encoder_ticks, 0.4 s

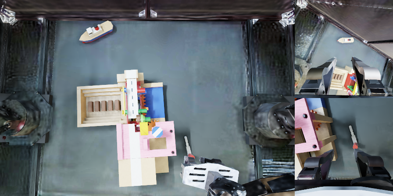R joints 28 -4 24 -13 63 -48, -127 -148 148, 12 18 -98, -12 -97 -20, 44. L joints 59 -41 9 1 90 119, 192 363 400, 46 -25 -85, 38 -81 44, 32. Camera 0 1 699, 12 0 -99, 1 -100 0
2372,2005,2322,1897,2766,1507,44,2716,1580,2154,2063,3073,3402,32

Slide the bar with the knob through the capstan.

2419,2093,2332,1867,2751,1417,45,2712,1594,2155,2064,3073,3394,32
